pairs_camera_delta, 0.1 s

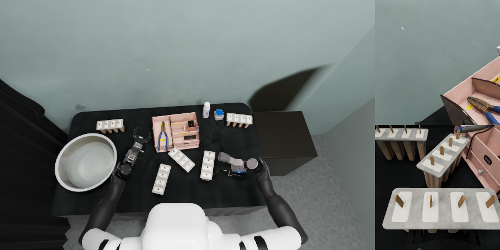R 131 241 1172, -82 12 56, 19 -86 47, 62. L -260 37 1206, 29 -81 52, 88 44 19, 72. Camera 1227, 0 -47 -88

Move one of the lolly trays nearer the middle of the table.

R: position x=-4 y=+2 z=+3 rotation rx=+0.5 ry=-0.7 rz=-1.3 grip=-41
